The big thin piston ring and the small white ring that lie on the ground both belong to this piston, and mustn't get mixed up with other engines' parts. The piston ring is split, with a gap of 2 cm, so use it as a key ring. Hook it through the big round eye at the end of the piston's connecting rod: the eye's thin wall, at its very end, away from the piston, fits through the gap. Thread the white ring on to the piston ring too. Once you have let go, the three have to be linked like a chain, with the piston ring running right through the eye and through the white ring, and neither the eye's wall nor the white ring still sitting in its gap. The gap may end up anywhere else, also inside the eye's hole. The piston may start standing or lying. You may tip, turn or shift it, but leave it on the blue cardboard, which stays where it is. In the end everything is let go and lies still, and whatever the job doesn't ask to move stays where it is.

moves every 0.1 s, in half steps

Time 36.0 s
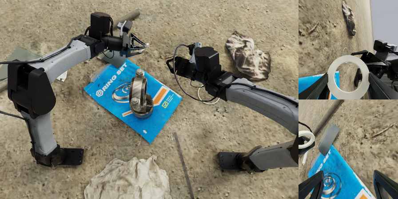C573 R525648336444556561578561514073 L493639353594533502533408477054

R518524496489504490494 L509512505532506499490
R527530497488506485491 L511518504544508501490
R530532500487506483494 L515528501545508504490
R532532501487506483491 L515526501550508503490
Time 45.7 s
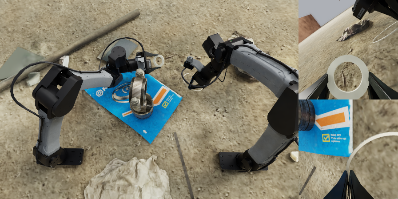C573 R545662313453584475550549571005 L510652345596512524515551415054

R465428538526462556496 L520492497
R467426537530464558496 L520494499
R467424539532466558496 L520494499
R469424540534468559496 L519490500
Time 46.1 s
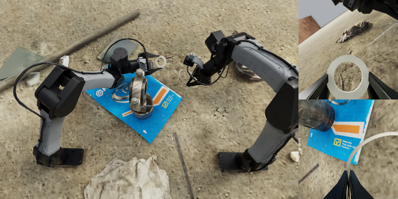C573 R541657315439574470523552582005 L512652343597510523515551415054

R471422540536470560496 L520490499
R472424541536474558496 L519490500
R475426540535478555496 L519490500
R478432537532482548496 L516492502
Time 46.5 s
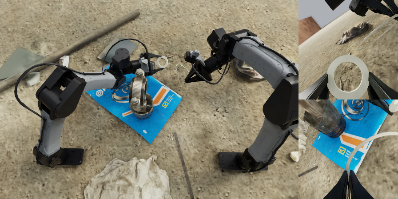C573 R538652318430565469503546589005 L514651342597510523515551415054

R478440537527488542496 L514494503
R478444537524490539496 L512494502
R478448539523492536496 L511494504
R479448539523494536496 L514494503
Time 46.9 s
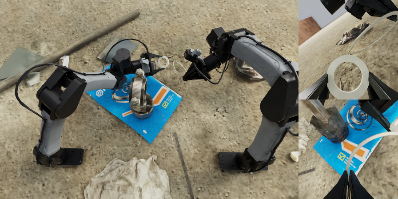C573 R535650319425558468492540591005 L515651342597510524515551416054

R480450537524494534496 L514494503
R485450535521498529496 L512498502
R491452531517500523496 L509500503
R494454530514502520496 L507500505
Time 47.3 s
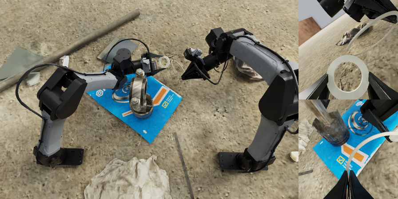C573 R533650320422553468486535592005 L516651342597509524516552416054

R494454530513502517496 L507498505
R494456528513502517496 L507498505
R494456530513502517496 L506496502
R498464523510502514496 L504498501
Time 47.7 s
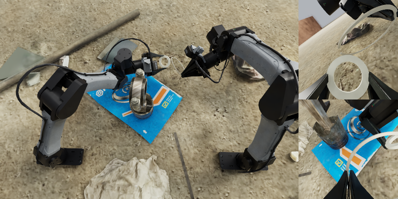C573 R533646323419551470485531594005 L516650342596510525516551416054

R499476515505502510496
R500488506
R499494502
hold
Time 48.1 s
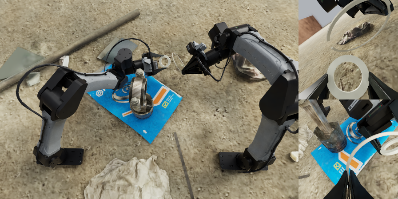C573 R532644324417548471484529594005 L517650343596510525517551416054

hold
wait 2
L502496501
L506494500499498504490
L510488502495494507490
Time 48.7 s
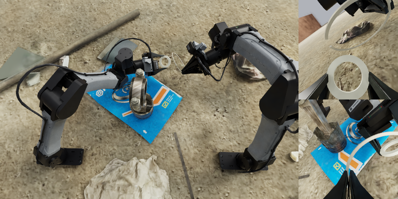C573 R532644324417548472484529595005 L517652343596513525516549414054

L514480503497492508490
L518458509503492503490
L520436516510494497490
L520428520510496495490
